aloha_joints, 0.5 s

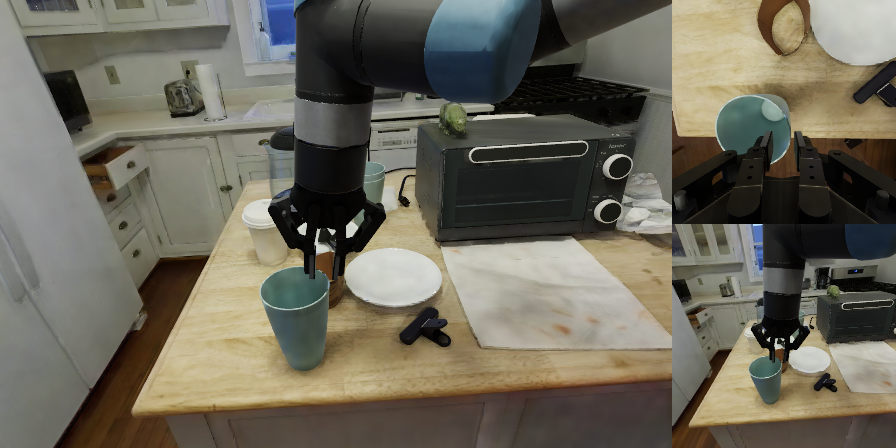R joints -170 -69 93 -120 -85 50, 596 266 163, 8 10 -99, -63 -77 -13, 22. Camera 302 466 409, 70 -53 -48, -63 -77 -6
[-2.962, -1.198, 1.624, -2.091, -1.485, 0.872, 0.25]

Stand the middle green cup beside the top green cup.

[-3.144, -1.061, 1.388, -1.996, -1.487, 0.892, 0.26]
